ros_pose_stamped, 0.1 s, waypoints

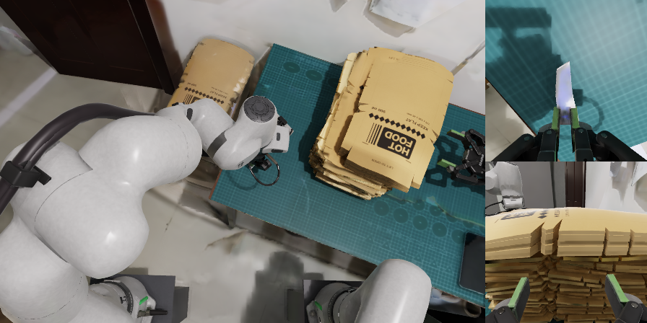R 440 -571 164, 40 92 2, 92 -40 1, 91. L 418 -45 48, -1 2 -100, -73 -69 0, 16. Camera 80 -15 1073, 31 0 -95, 3 -100 1
right_pose: {position: {x: 0.4397, y: -0.5709, z: 0.1640}, orientation: {x: -0.584, y: -0.384, z: -0.601, w: 0.388}}
right_gripper: {position: 0.0908}
left_pose: {position: {x: 0.4179, y: -0.0453, z: 0.0477}, orientation: {x: -0.919, y: 0.395, z: 0.008, w: 0.005}}
left_gripper: {position: 0.0159}

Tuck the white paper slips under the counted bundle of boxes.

right_pose: {position: {x: 0.4397, y: -0.5689, z: 0.1600}, orientation: {x: -0.590, y: -0.389, z: -0.591, w: 0.388}}
left_pose: {position: {x: 0.3888, y: -0.0762, z: 0.1077}, orientation: {x: -0.942, y: 0.336, z: 0.002, w: 0.003}}
left_gripper: {position: 0.0000}
